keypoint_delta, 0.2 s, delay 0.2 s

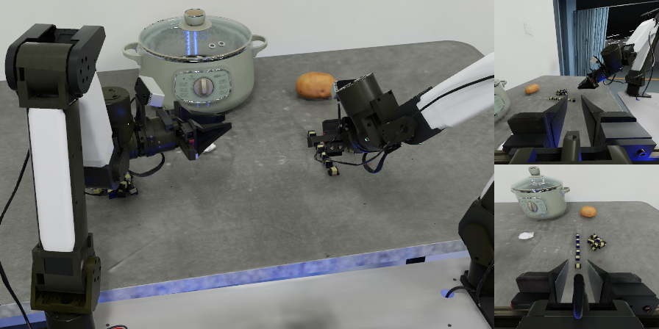R 164 654 1118, -20 54 81, 97 2 22, 32. L -42 589 1058, 92 0 39, 39 1 -92, 25. Camera 748, 0 53 85, 100 0 0

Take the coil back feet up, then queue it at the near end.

R502485493500505497509504498 L500500500502500496498500504
